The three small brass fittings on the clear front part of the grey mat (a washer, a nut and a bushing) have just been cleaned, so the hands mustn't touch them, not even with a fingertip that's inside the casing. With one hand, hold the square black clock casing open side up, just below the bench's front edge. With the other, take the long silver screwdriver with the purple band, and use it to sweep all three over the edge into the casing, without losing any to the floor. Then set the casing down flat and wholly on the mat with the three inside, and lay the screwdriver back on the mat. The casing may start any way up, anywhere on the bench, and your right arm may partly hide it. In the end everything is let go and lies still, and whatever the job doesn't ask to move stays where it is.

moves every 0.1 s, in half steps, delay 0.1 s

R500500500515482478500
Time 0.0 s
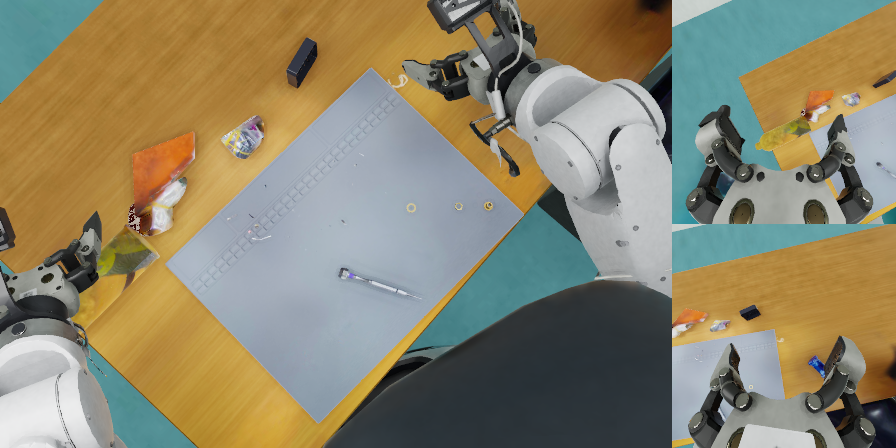C581 R532709340452558566581500558121e599704235 L420705281471560574594503535121e471700169

R500500500531462456500
R501502498542446437500
R503502499551438426500
R503502499553434422500
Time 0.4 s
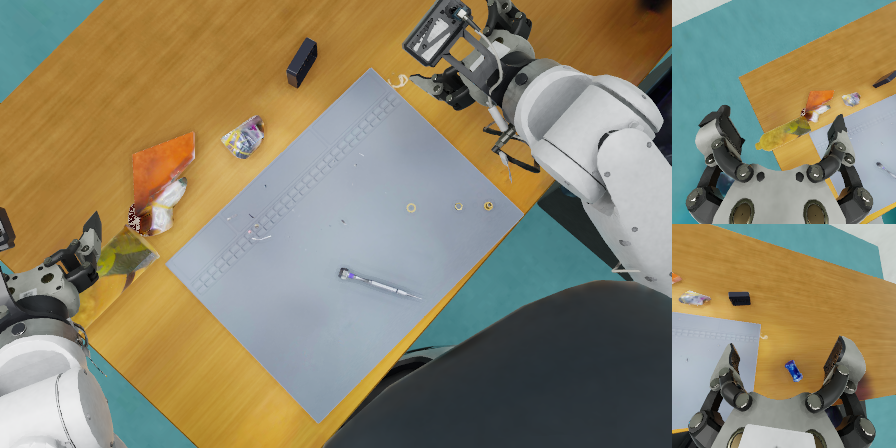C581 R531709340452558566555461574121e610700242 L420705281471560574594503535121e471700169

R503502499553434422500
R504500501555434423500
R504500501553434422500
R504500501547444432500
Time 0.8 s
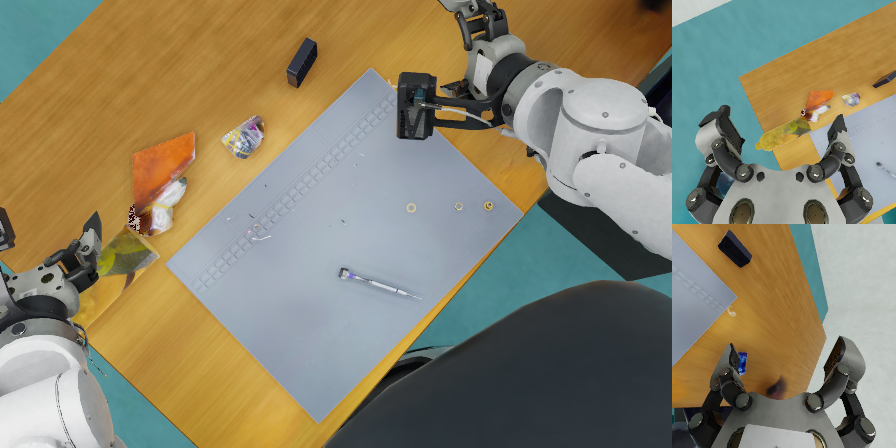C581 R531709339453558566487421560121e626688256 L420705281471560574594503535121e471700169

R504500501541452441500
R477514504526460457495
R449524510514468471495e472484558
R460516510508484486500
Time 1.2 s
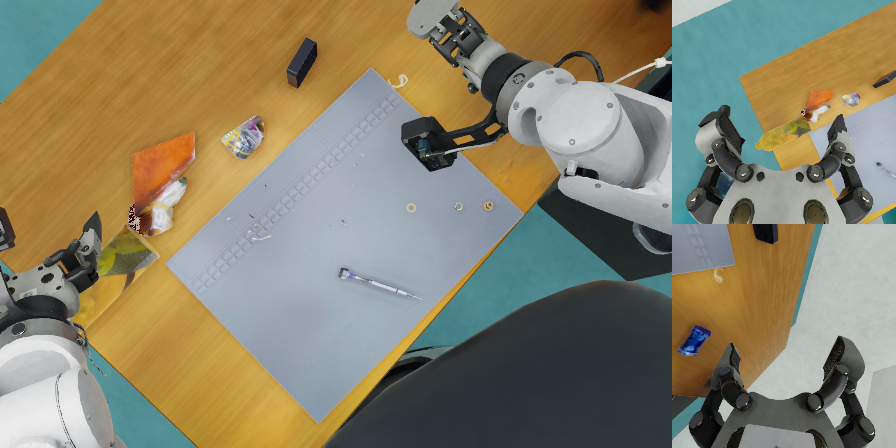C581 R528711339453560565443423529119e632677267 L420705281471560574594503535121e471700169

R458516509508482486494
R447526509510474480494
R440532510511472478492
R440530510511472478495
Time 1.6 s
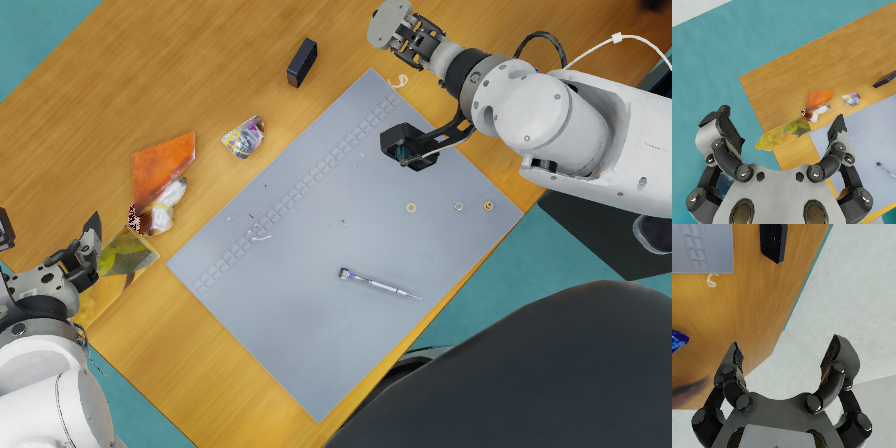C581 R519716341451562561430430514111e625676275 L420705281471560574594503535121e471700169

R445530508511470478492e459478555
R449528510511470478494e461472553
R456528513513470477491
R455528510515470478494
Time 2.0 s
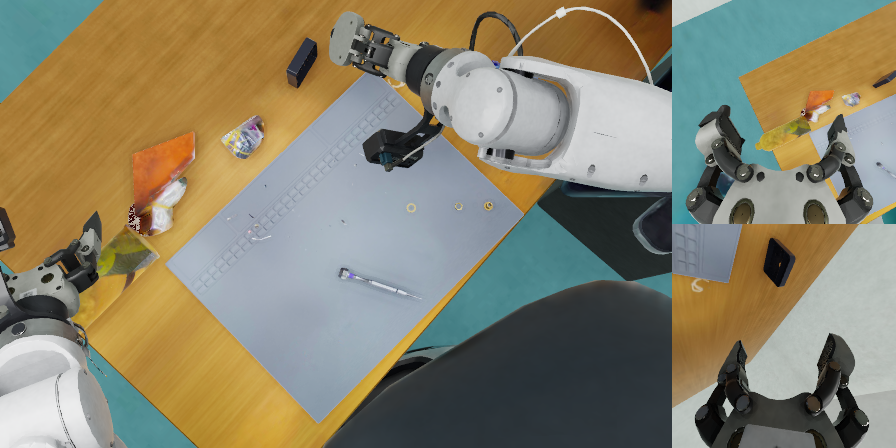C581 R508723342448566555419442493102e617673285 L420705281471560574594503535121e471700169

R459530505513470479492
R461528506513470479495
R467526508515470480492
R470526505514468482494e464460537
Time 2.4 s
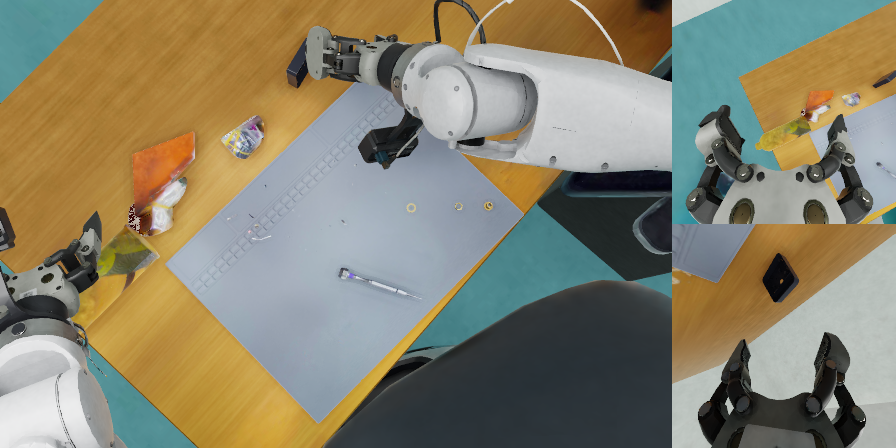C581 R500730343447569550415456470093e610670291 L420705281471560574594503535121e471700169

R474526505514468482491e465454538
R479524509515470480494
R480522507515470480492
R481520503514470482495
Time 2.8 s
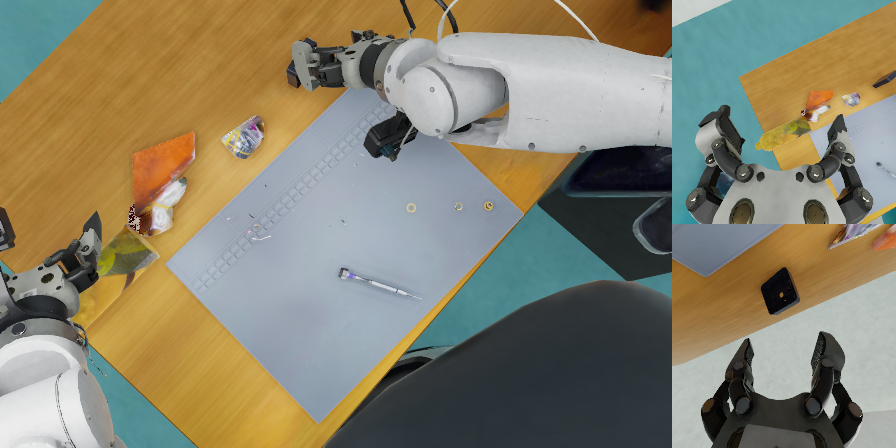C581 R496735343445571544420471448083e603663297 L420705281471560574594503535121e471700169

R490512503509482489500e474464522
R492510503508482490500e474458522
R491510505512476487500
R495508507511480489500
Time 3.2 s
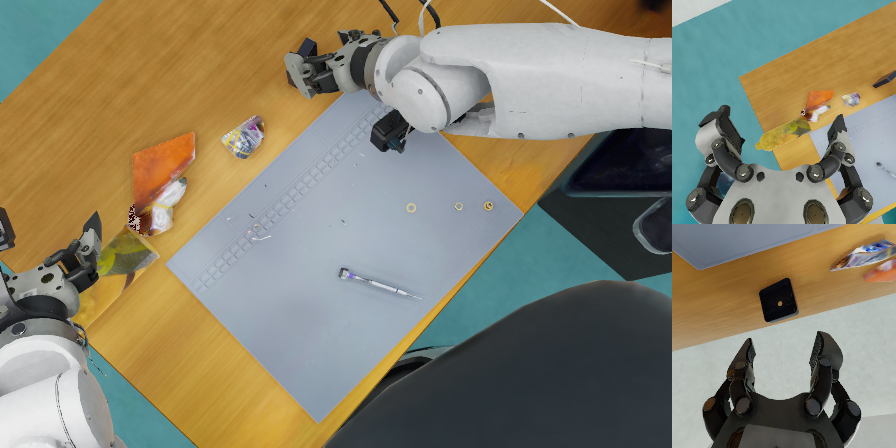C581 R493739343445573540427481434080e598657301 L420705281471560574594503535121e471700169

R495508502511478489500
R496512500512474487500e470460516
R497508503509480489500e467458517
R497502507512478487500
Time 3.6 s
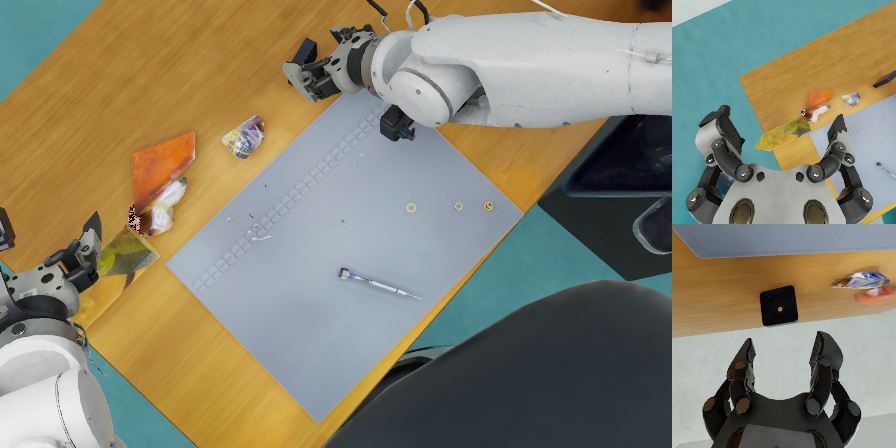C581 R493741343444575536438491422080e594653303 L420705281471560574594503535121e471700169

R494504504514472486500
R497506503508482490500
R497504501503494497500e474470507
Re480474507
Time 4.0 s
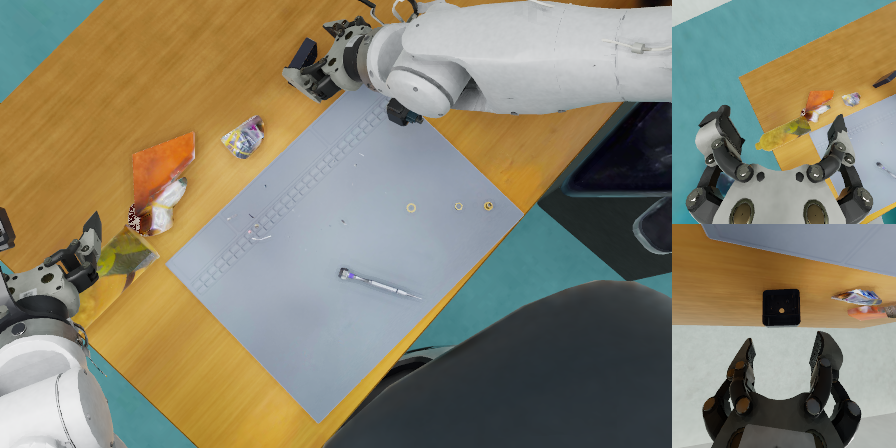C581 R492742343445576533449500414080e590648305 L420705281471560574594503535121e471700169

hold
hold
hold
hold
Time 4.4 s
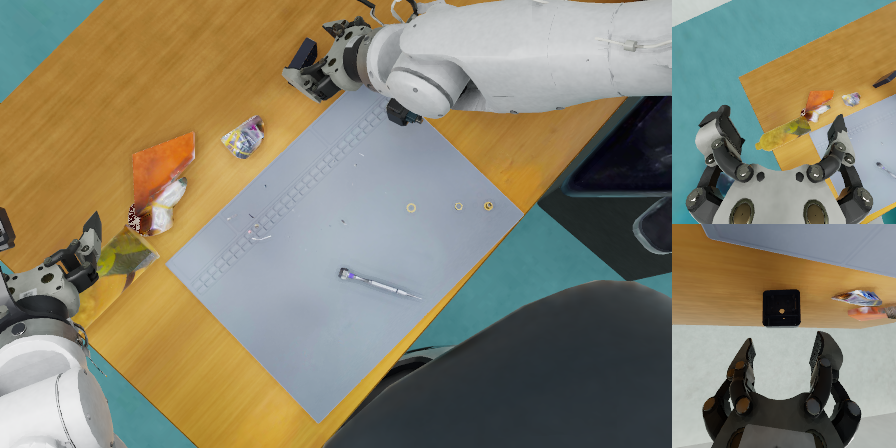C581 R492742343445576534449501414080e588646305 L420705281471560574594503535121e471700169

R499518504
R496532505
R499536502
R498530499e467494502
R499526502e462488502
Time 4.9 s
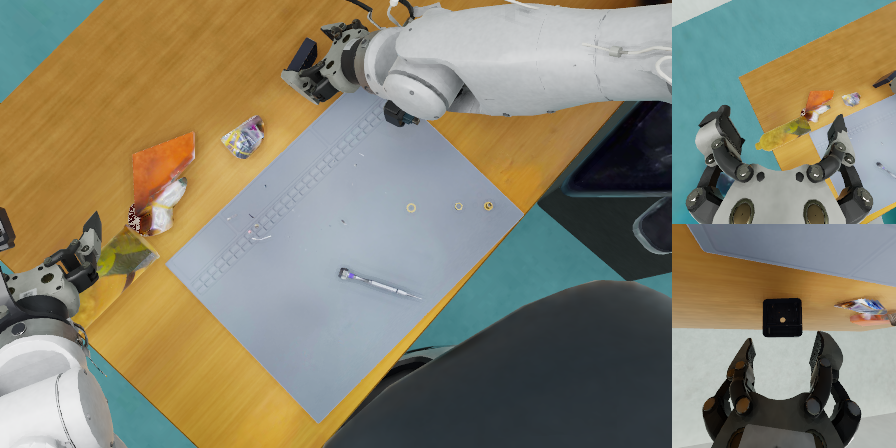C581 R491747344444576533449500414080e585648305 L420705281471560574594503535121e471700169

R498520506
R498516506
R499516502
R501516498e474492500
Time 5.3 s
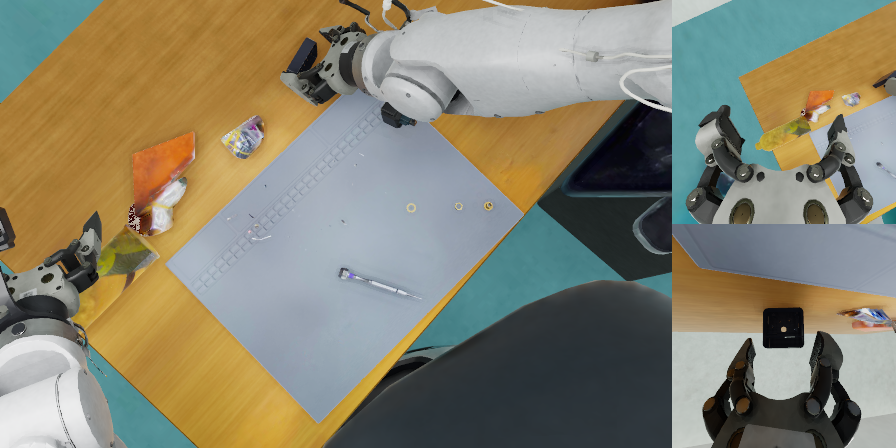C581 R491750345445576534449501414080e580647305 L420705281471560574594503535121e471700169

R500516500e470488499
R499512502
R499506504501500498460
R500506500500500500460
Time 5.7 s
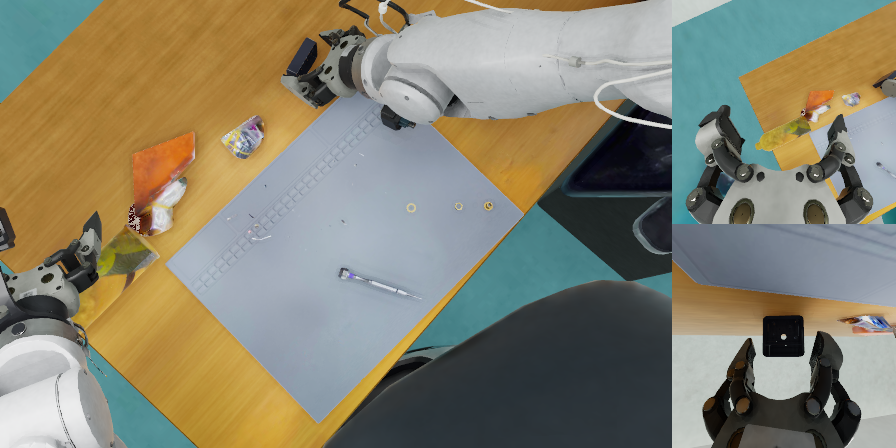C581 R490753345445576534449501414074e576646305 L420705281471560574594503535121e471700169

R501506498498500499460
R503506499498500499460e491494501
R503504497498500499460e491494501
R503504497501500498460
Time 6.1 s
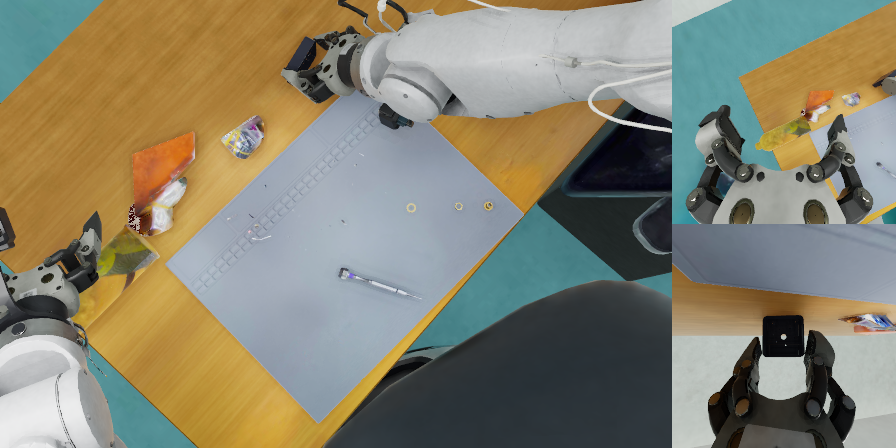C581 R490753345444576533449501414062e575646304 L420705281471560574594503535121e471700169

R503504497
R503504497
R503504497
R503504497
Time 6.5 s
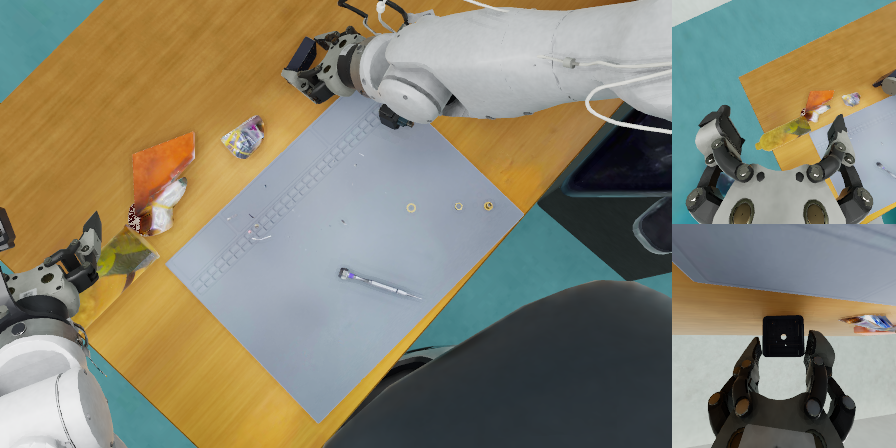C581 R490753345445576534449501414062e575646305 L420705281471560574594503535121e471700170

R503504497
R503504497
R503504497
R503492499 L529498497488502497495
R503480499 L561496494476506495495
R499482502 L550486505486506497500
R505458498493512506490 L545492505488504497494
R515438489485522511490 L555502496480504496495
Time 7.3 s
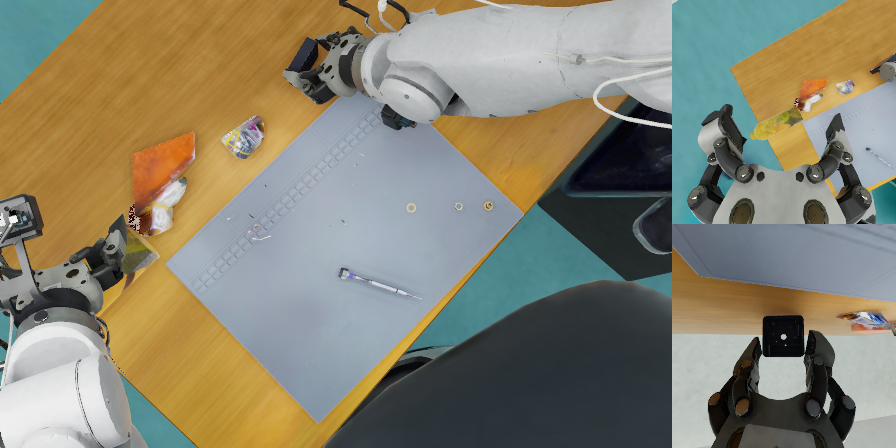C581 R491751344446577533448500415062e577643305 L428706280474570567595505532116e469700173

R509442495489518511490 L551498501486506497500e485500522
R517446490489520511490 L548498504486506497494e387476496
R528444474486524514490 L553506496477506497494
R523452481488518513490 L538506496480510503500
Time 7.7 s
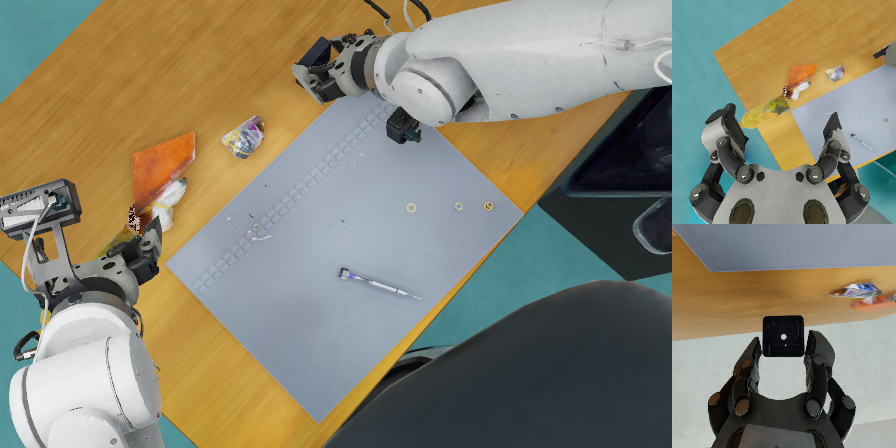C581 R495741340446577534436488424062e585638306 L440706280480578559595502530109e457696176

R528460479488520513490 L529514488476508506494e317370532
R538460470486526514490 L544516492474506500494
R530470473487520510490 L525508497483508506500
R532474474487520510490 L530508499481508503494
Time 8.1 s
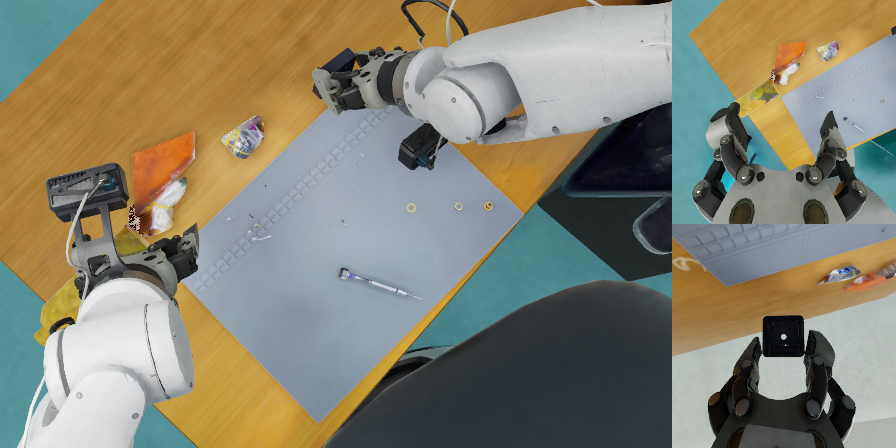C581 R502735334445576535427477436062e598636305 L449709278483587547597505525102e423674182

R541474467486526514490 L547516495475506497495e456414577
R532482474489518511490 L526508500484504502500
R535488473487520512490 L525508503485504500494
R542486465483528515490 L546518497476506495494
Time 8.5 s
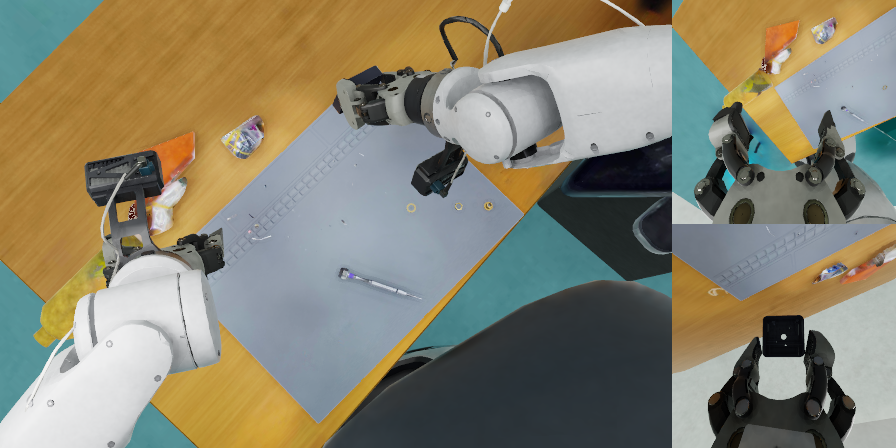C581 R509731328445576535421466450062e608636302 L456711277486593535598507521096e416662194

R533494472489518511490 L532510500484506498500e495452554
R532496474489518511490 L528512500483504500494e502462553
R539494466484526513490 L538520498477504497495
R551500454479532515490 L550524499474508496492
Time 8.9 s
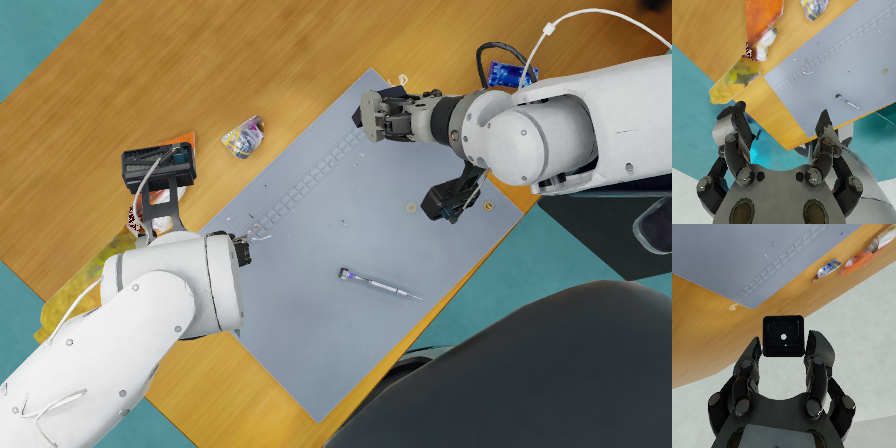C581 R516730321445575536417455466062e617638298 L464715276490597522598506516089e416655205

R549500457481532516490 L548524498472508495494e525470571
R547506458481532516490 L544524498471508497491e531468568
R546506460480532518490 L540524503473506498494
R546508460480530518490 L539526500474506496491
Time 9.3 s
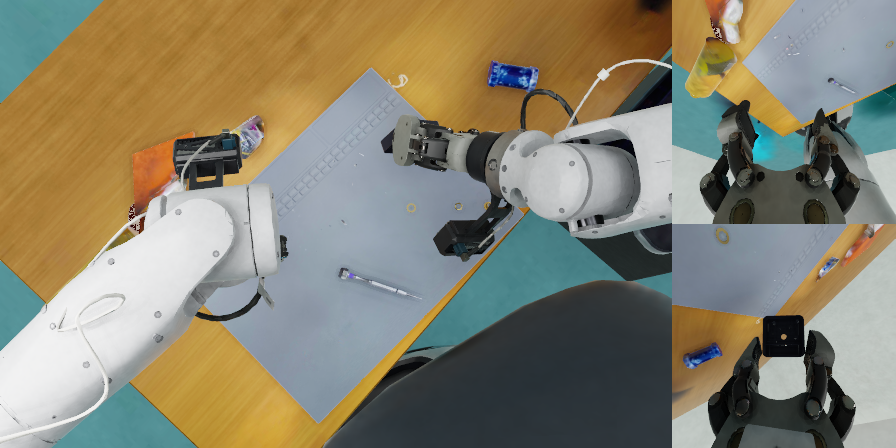C581 R525731312444574538418443492062e627641292 L474720275495600502599505510079e422650218

R545512462481530516490 L539528499472506495494
R545514462479532515490 L536528497470506494491
R543514463479532515490 L533528498472506495494
R541516467481530516490 L530528499471502497491
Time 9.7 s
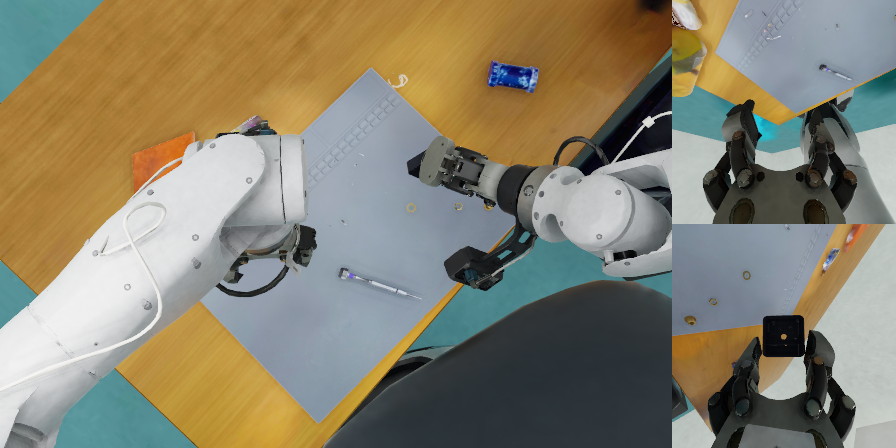C581 R533733304444573539427434518062e635643285 L482726274500598481600501505069e430648229

R539518466481530516490 L531528497471498497494e559482552
R539518468479530515490 L526526500475492498491
R537518467479530515490 L523526503477486499494
R535518471479530515490 L527526498483480500491
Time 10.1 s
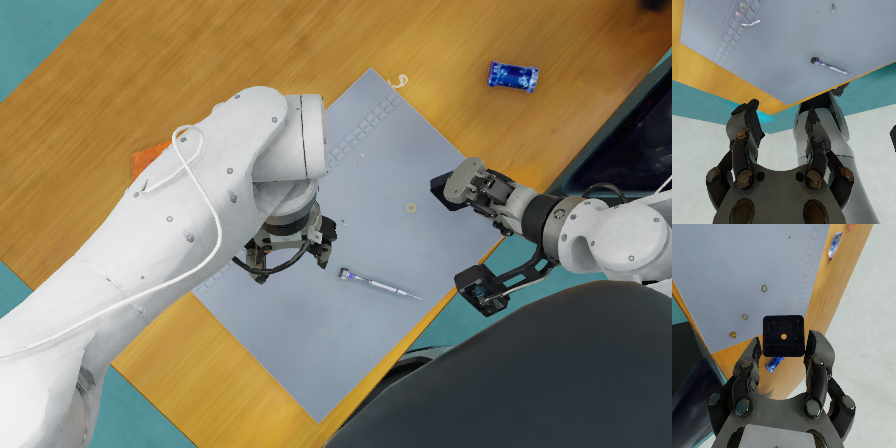C581 R540736297443572540442430543062e639644280 L489731273504593462600499508059e441647237

R533518470479530515490 L524528499488474502494
R530518473481530516490 L523530496495472502491e515506506
R528518473481528516490 L524528499500472504494e506502502
R528518473479528515490 L515524500505474509492
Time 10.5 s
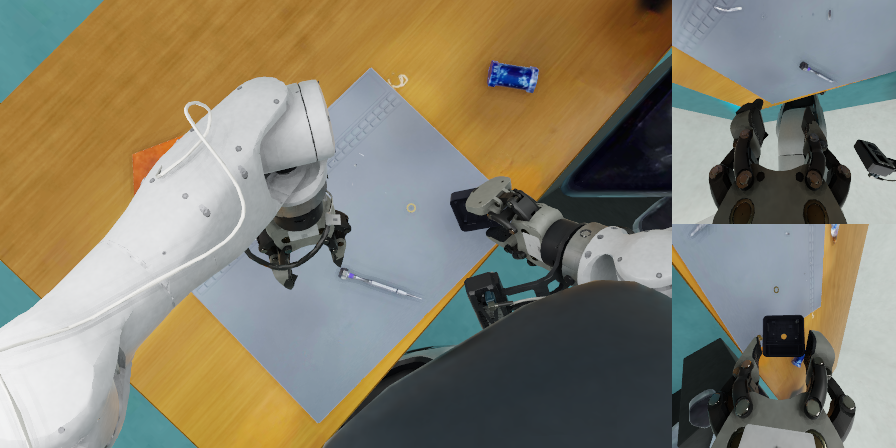C581 R546739291443571542463432563062e642644277 L494736273511590458596501527049e446649240

R527518476479528515490 L520524497506472507494
R523518479481528516490 L522524494507472505491
R523520481481528516490 L515522495506474507494
R521518480481528516490 L504522500508472512494e514428525
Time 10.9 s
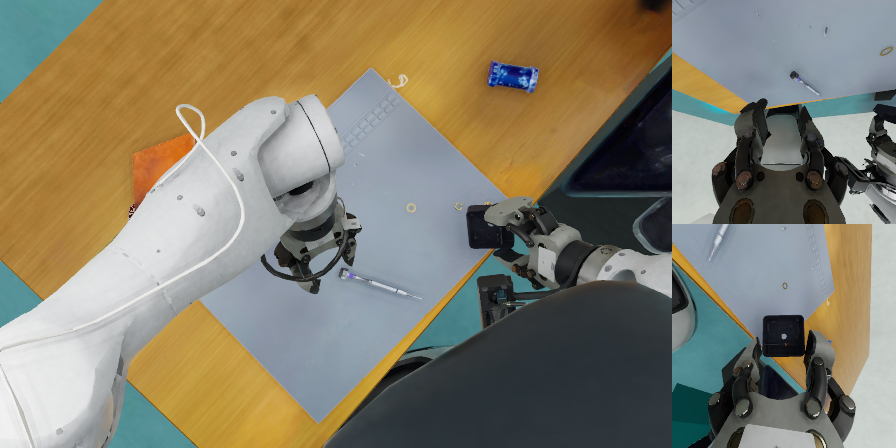C581 R551742286443570543486440579062e642645276 L499741273516592464589502545039e445647240

R520516482481528516490e504512491 L503522499510472513500e512446518
R518516481481528516490e504512491 L501522498510472513500
R519516484481528516490 L503518497508474512500
R515516484480528518490 L508516497506474507500e496496499
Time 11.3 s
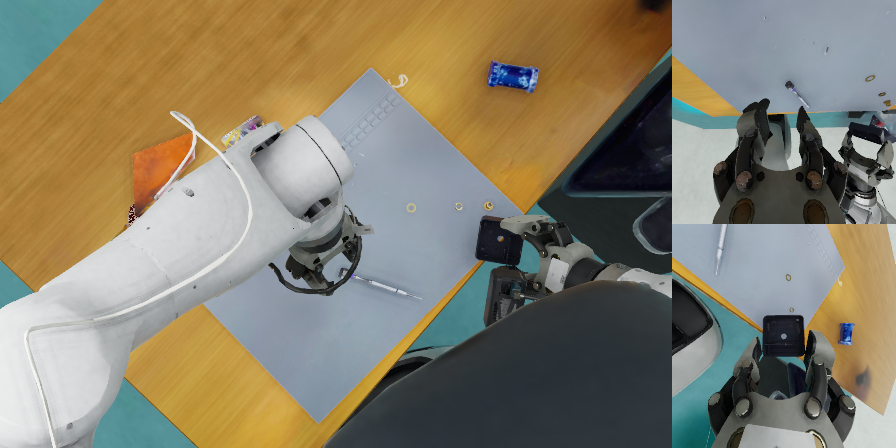C581 R554745282443569544510452587062e643647275 L501745273516595474577504563035e447639242

R511514489482528519490 L506516496506474507500
R510512491482526519490 L503514497508472507500
R509512493483526517490 L509512493506474507500
R507508499490516509490 L509506495504484501500e511478509
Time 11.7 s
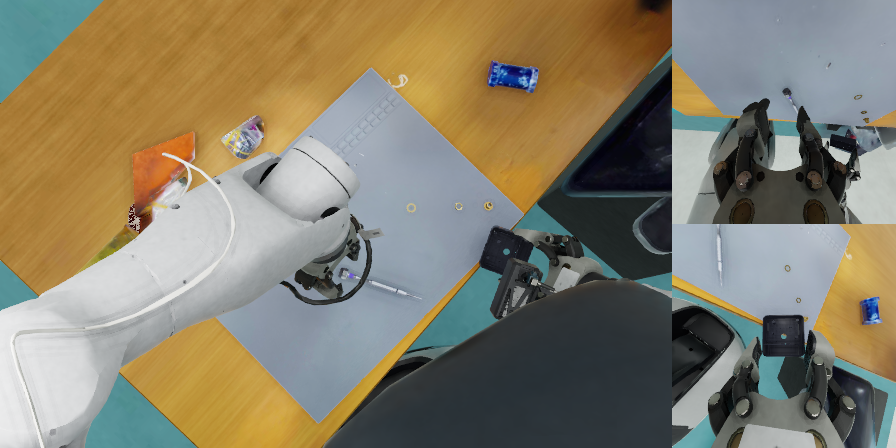C581 R557747279443568546533468589062e642649275 L502748273515597482563505577035e445640241

R503506497489516511490 L508506497506484502500e518464514
R503506497484524517490 L496506500507480509500
R505508498482526519490 L501508496507476509500
R505508498482526519490e506510485 L505508498508474507500
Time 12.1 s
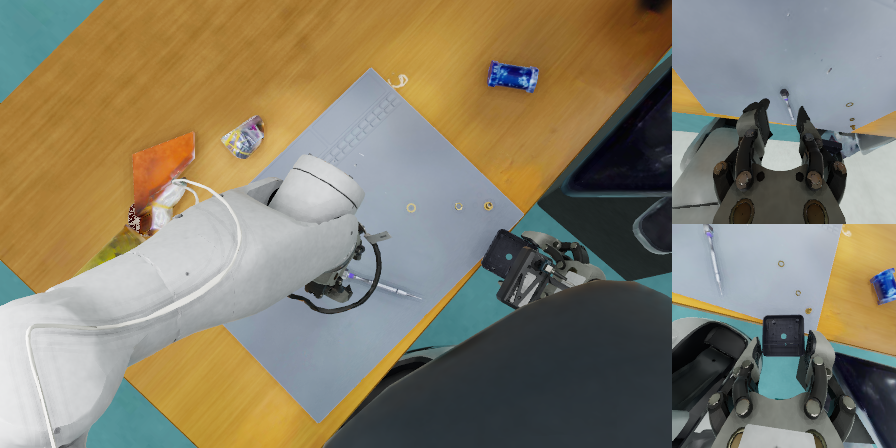C581 R558748278443567547549482585062e642650274 L503749273514598489550503586035e446637242

R504506500482528519490e506510485 L503506497508472507500e505492504
R508506497482528519490 L502506494506472507500e504494501
R505504498489516511490 L498504495502486505500
L500502496
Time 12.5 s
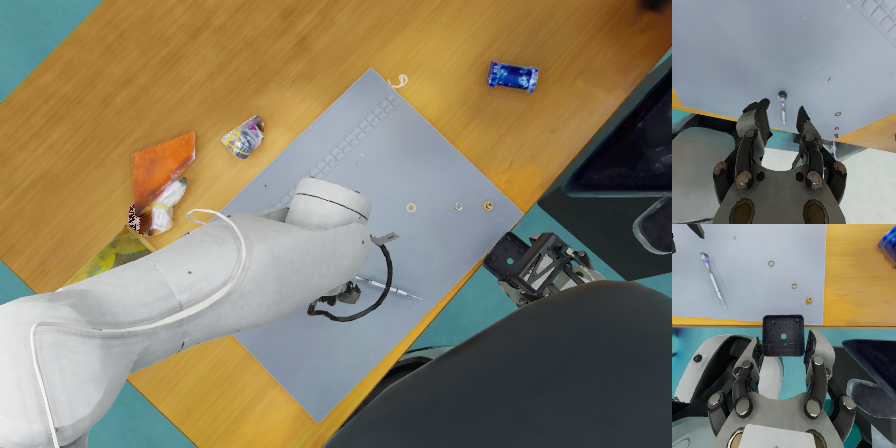C581 R559749277443566549565501576062e643652272 L504751273511599496533500594035e446636243

R500502504
R500500506
R500500506
R500500506
R500500506
R500500506
R500500504
hold
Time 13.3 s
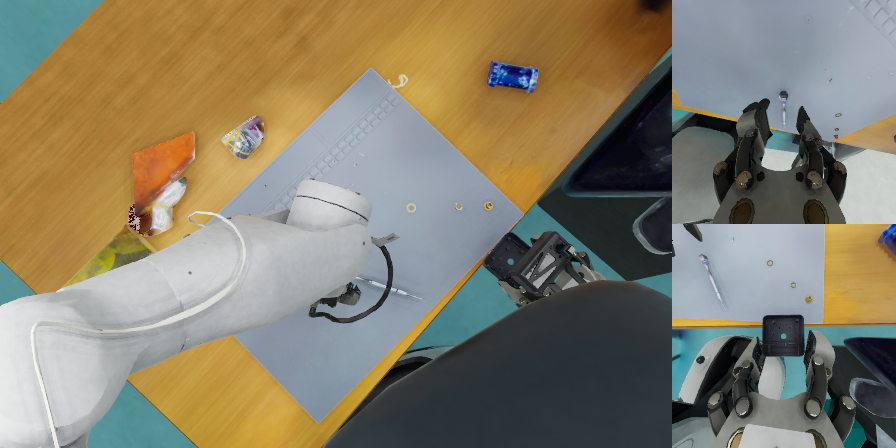C581 R559750277443566549566502575062e643652272 L504751273511599496532500595035e447636243

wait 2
L503514499501504498500
L505524498499506497500
L503522497
L501518503
L501516503
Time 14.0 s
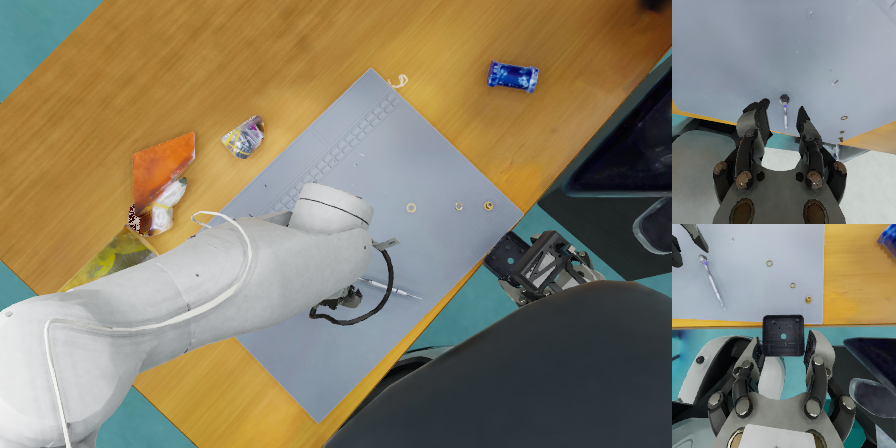C581 R559750277443566549566501575062e643652272 L505754272511599495535501594035e448639243

L499516502
L499516502
L499512504
L500510504
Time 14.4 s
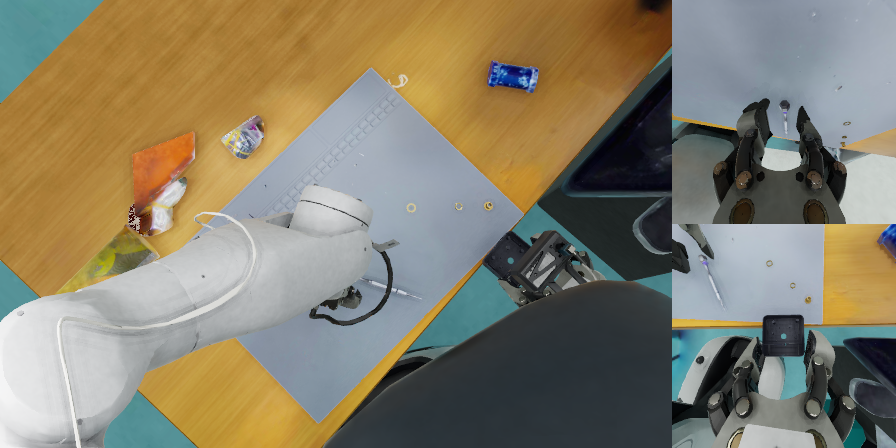C581 R559750277443566549566501575062e643652272 L505757272511599495535501594035e448641243

L500510504
L499508502500500500466
L499504502500500500466
L499502504501500498478
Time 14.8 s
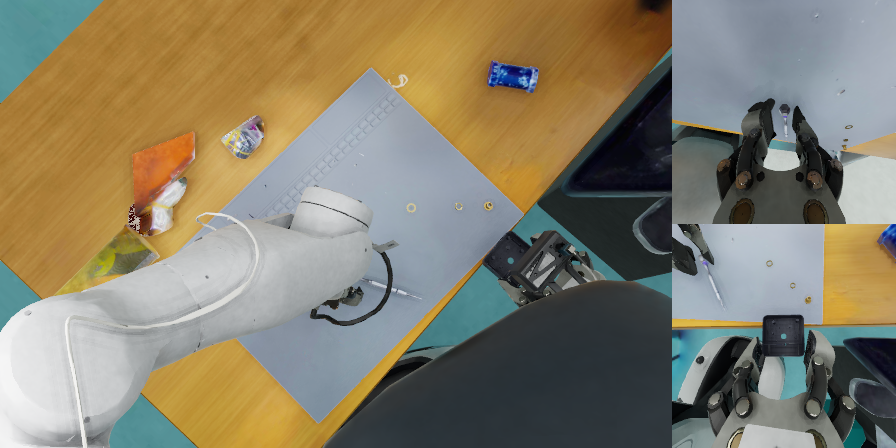C581 R559750277443566549566501575062e643652272 L505759272511599495535501594017e449642243

L499500504501500498489
L499500502500498500489
L499500502500498500489
hold
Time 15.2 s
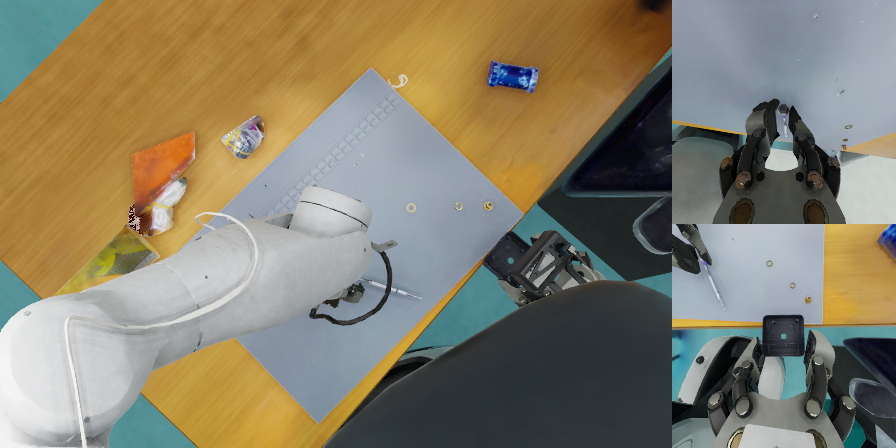C581 R559750277443566549566501575062e643653272 L505759272512599495535501594012e449642243

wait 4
R505518487502500501490 L499494502
R512534475504500500490 L499486502
R510542474 L501480507500484500490
R504536484 L504478512499468502490
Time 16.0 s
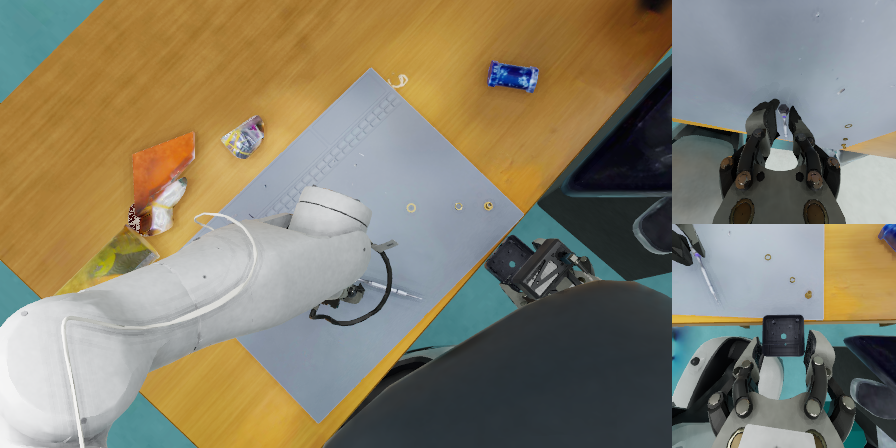C581 R560753276443565551566500575062e642656272 L505758272512599495533501595012e449642243

R499530493 L507480514499462502490
R498528495 L509482515499462502490
R496524499 L510486513499462502490
R495518502 L510490513500464500490
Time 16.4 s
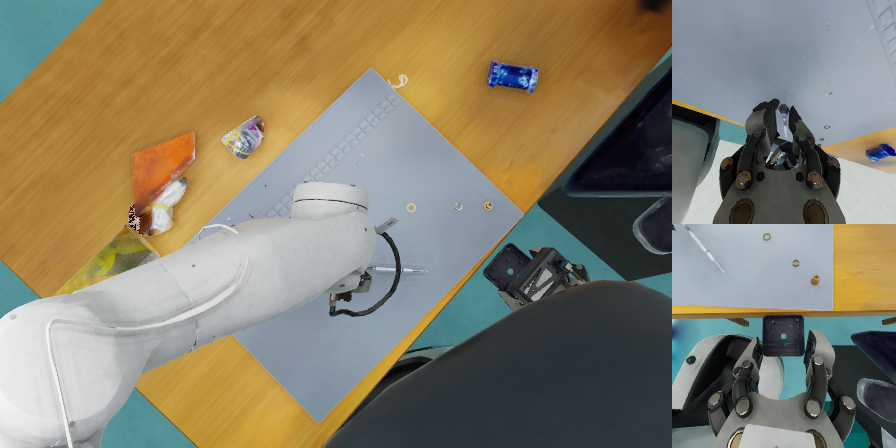C581 R560759274443565551566500575062e639660273 L506755275511599497506502600012e448642242

R492512503 L511494511500464500490e488532487
R493510501 L509498510499462502490e487542484
R496508500 L511500509498460499490
R498506499 L509500510498460499490
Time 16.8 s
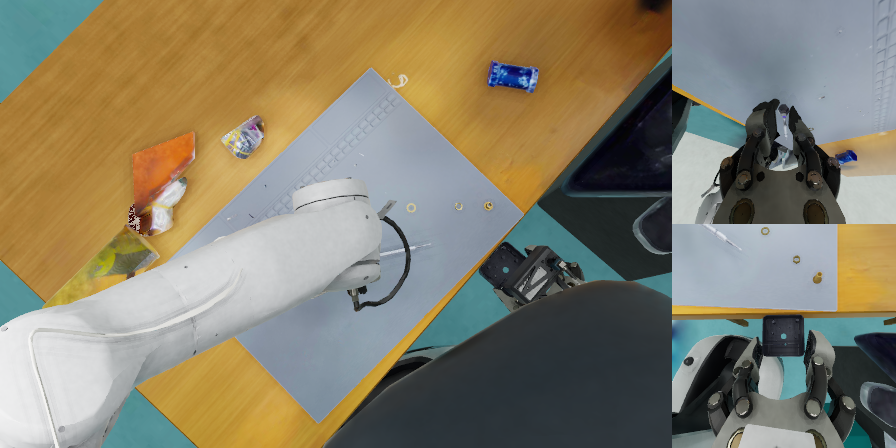C581 R560762275443565551566500575062e638662273 L508754277510599500479502598012e446647240

Re504504491 L504502510499462502490
Re506502490 L505502509499462502490e494554476
L509500506497462501490e494562472
L510502502497458497490
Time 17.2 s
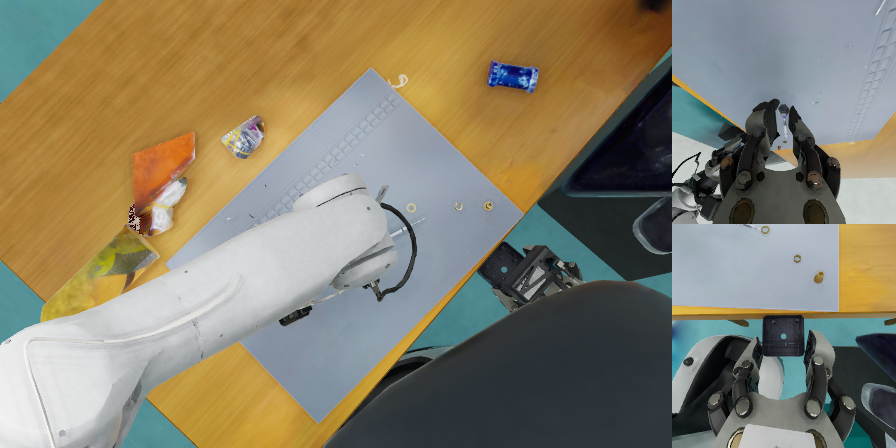C581 R559762275443565550566500575062e639663272 L508754279508600502453502589012e446654238

L507502505498460499490
L501502503499462502490e504542480
L503500503499462502490e505546476
L507500499496460499490
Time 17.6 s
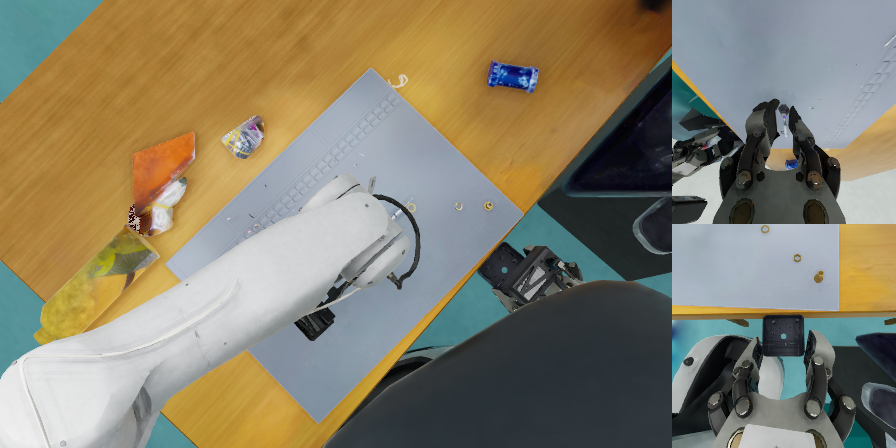C581 R559762275443565550566500575062e639663272 L509755280506600504430501572012e446661234

L504498500498478499490
hold
hold
hold
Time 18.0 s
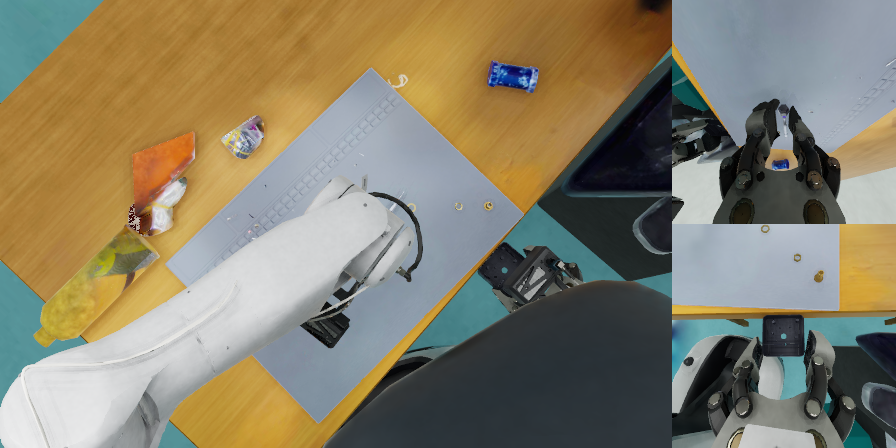C581 R559763275443565550566500575062e639663272 L509755280506600504421502562012e447665232

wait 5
L496512500503498499490
L489524500506496500490
L489524496
L495516491
L521508485e513522490
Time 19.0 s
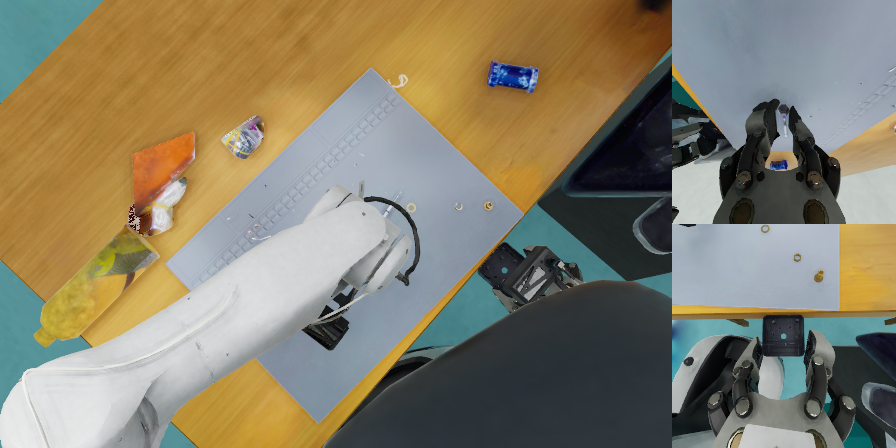C581 R559763275443565550566500575062e639663272 L509758280506600507420501560012e447667231

L541506473e523526492
L562502463496500499490
L560500464
L557502465
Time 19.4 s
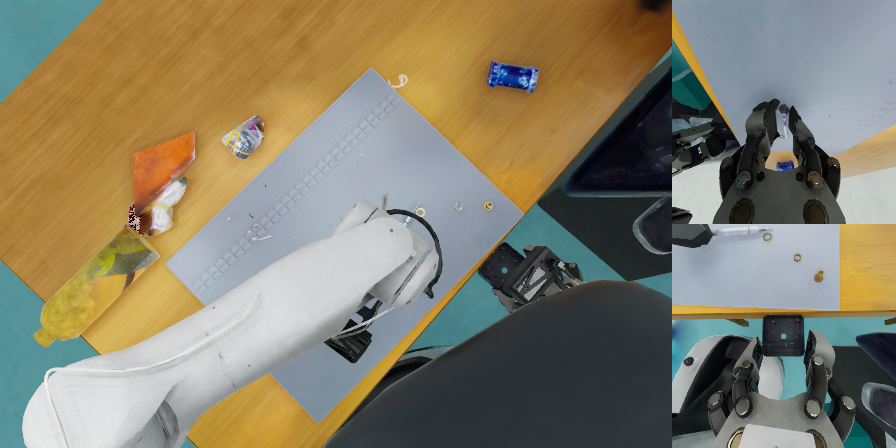C581 R559763275443565550566500575062e639663272 L517758275505600506420500560012e451670231

L556504462
L556504462497502501490
L556504462
L555502464
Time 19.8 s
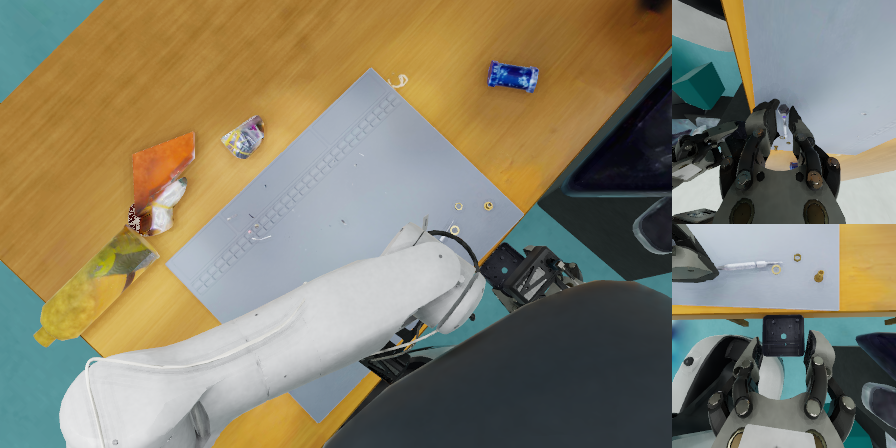C581 R559763275443565550566500575062e639663272 L528758269505600506420501560012e457672232

L553504465497500501490
L555504466
L555504466497502501490
L530492478
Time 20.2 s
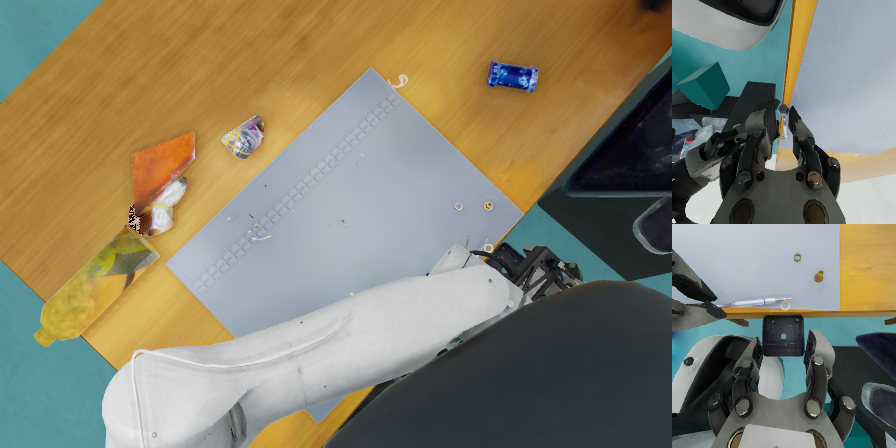C581 R559763275443565550566500575062e639663272 L539758262505600505420501560012e465674233

L508480490
R502500501 L485484516
R503500503 L472494532e484480513
R505500504 L460502540e480480511
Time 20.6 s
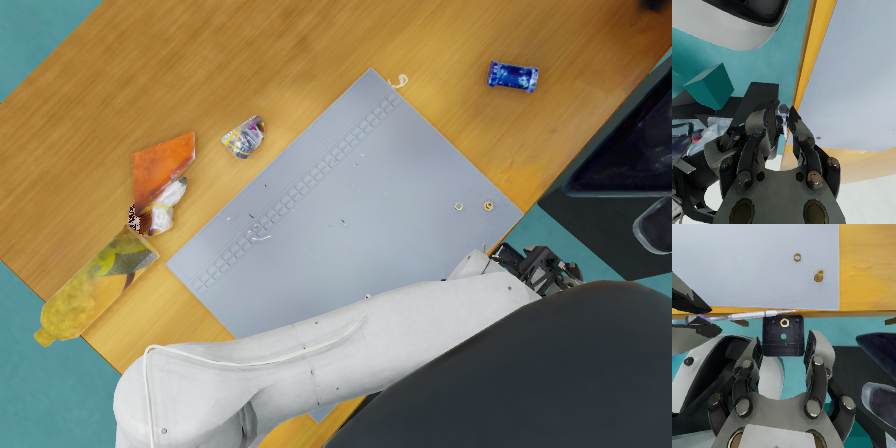C581 R559763275443565550566500575062e639663272 L541755261505600503421502561012e466673234

R506500507e508496490 L459502544
R506500507e508496490 L461502543
R509502506 L463500543
R505502504 L462500541499502502490
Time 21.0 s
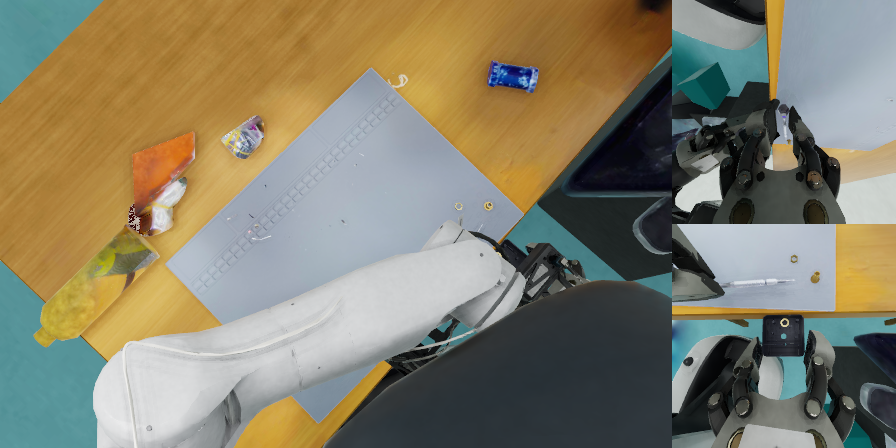C581 R560762276443565550566500575062e640662271 L535755269504600503421501561012e463670235

R504500506 L462500541
R504500506 L465500540502506501490
R504500506 L468502537502512501490
R502500505 L471502534500512500490
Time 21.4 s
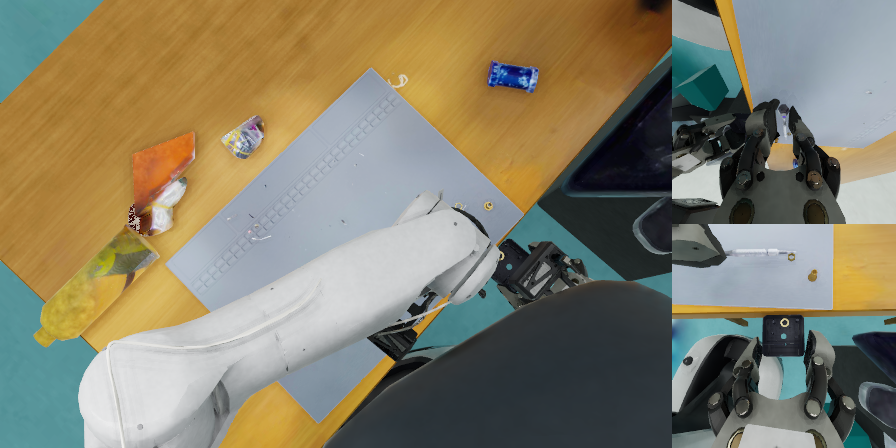C581 R561762276443565550566500575062e640661271 L529755276504600503424501565012e461668236

R502500505 L475500531500510500490
R502500505 L480500524502508501490
R502500505 L481500520501508503490
R501500507 L484500517499510502490
